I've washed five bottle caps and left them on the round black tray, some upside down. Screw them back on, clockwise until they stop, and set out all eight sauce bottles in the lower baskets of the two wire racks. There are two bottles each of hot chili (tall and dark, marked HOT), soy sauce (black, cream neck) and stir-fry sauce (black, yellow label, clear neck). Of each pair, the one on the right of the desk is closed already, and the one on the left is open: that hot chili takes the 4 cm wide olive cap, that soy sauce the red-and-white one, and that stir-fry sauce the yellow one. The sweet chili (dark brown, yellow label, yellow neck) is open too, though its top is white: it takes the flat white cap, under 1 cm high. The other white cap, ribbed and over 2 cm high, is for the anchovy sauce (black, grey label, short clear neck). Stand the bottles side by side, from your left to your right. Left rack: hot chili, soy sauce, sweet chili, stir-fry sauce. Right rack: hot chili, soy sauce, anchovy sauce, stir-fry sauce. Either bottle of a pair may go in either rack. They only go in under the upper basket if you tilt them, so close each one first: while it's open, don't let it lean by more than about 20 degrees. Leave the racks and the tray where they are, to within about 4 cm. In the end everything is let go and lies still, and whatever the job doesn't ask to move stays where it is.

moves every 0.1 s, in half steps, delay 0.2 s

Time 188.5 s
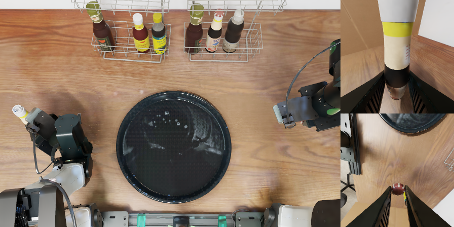C571 R581668306500600501478499598028 L401693315416527547549502587043

L493458508514494504490
L493458508517494505490
L493456511517494505490
L495456509517494505490
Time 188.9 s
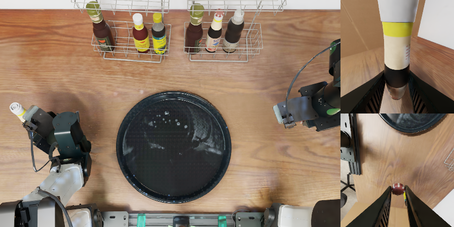C571 R581668306500600501478499598028 L401693315416527547549503587043

L493460508517494505490
L493474501511494504490
L495490497
L497498497
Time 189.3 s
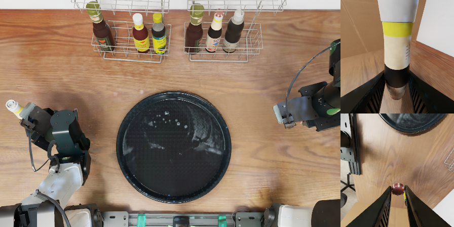C571 R581668306500600501478499598028 L400687317415522547548497588043

hold
hold
hold
hold
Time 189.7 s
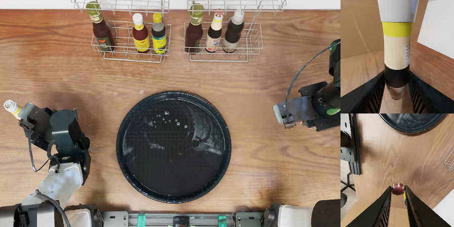C571 R581668306500600501478499598028 L400687316414522546547498588043

L523498512500510500490
L542496523502518499490
L582496544502532499490
L612502561502542499490
L635500568502552499490
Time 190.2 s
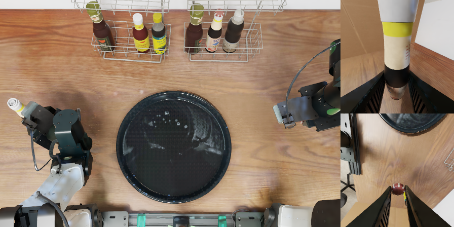C571 R581668306500600501478499598028 L409686321420521556557497582043

L643498565500554497490
L650498558497556497490
L656498556496558498490
L661500552496560498490
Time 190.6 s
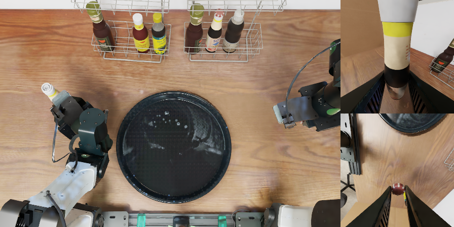C571 R581668306500600501478499598028 L430683330437519575576494565043

L663504548494562499490
L668504542496562498490
L671504536496562495490
L676508527496564495490
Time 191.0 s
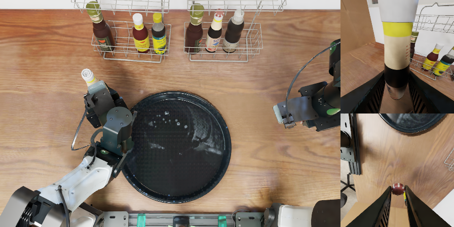C571 R581668306500600501478499598028 L456681338463519591592492539043

L678510520499564496490
L681514507497564497490
L682516499497566500490
L682514489498566501490
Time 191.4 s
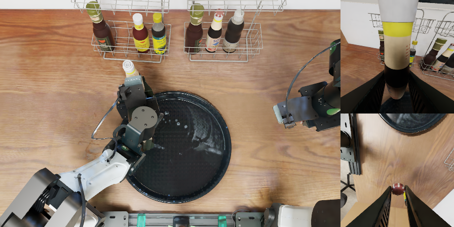C571 R581668306500600501478499598028 L487680341496518598599489506043

L683510481500568503490
L684510469501568504490
L683508462502570506490
L683510452504572505490
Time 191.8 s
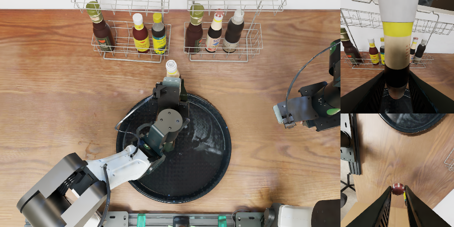C571 R581668306500600501478499598028 L515679339526516595596489475043

L681512443506574501490
L677522429504574499490
L672534417504576499490
L657550395501576504490
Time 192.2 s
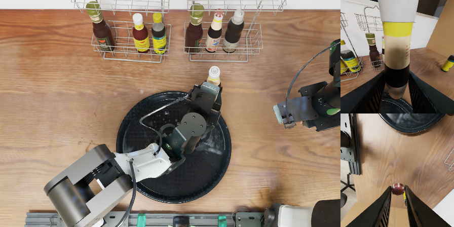C571 R581668306500600501478499598028 L538679333551512585586490450043

L645560380499578508490
L610572369497572518490
L582580366496568524490
L551586394498552523490
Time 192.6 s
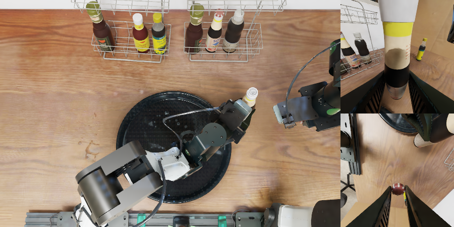C571 R581668306500600501478499598028 L560687317576515563565493424043

L529598422498538517490
L514598450497526513490
L502596465496518511490
L503564475497514505490
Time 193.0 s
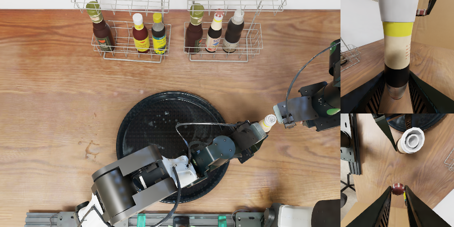C571 R581668306500600501478499598028 L566697306585520549550497414043

L507536477498512501490
L507522477498512501490
L505518478497512503490
L505520478497512503490
